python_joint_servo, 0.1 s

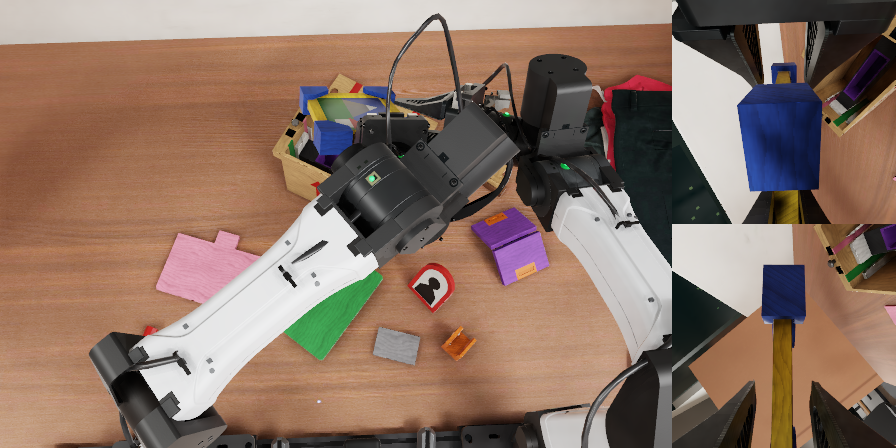R joints 6 89 64 -3 -55 104, 398 -66 282, 42 87 -26, -64 8 -76, 33. L joints -55 106 116 -70 -44 49, 345 -24 331, 78 11 -62, -63 8 -77, 12. Camera 24 31 896, 36 -1 -93, -4 -100 0
right.servo_j([0.103, 1.556, 1.125, -0.058, -0.957, 1.820])
right.gripper.move(0.033)
left.servo_j([-0.952, 1.849, 2.023, -1.226, -0.772, 0.861])
left.gripper.move(0.012)

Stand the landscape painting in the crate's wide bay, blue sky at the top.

right.servo_j([0.110, 1.554, 1.124, -0.053, -0.950, 1.827])
right.gripper.move(0.032)
left.gripper.move(0.000)
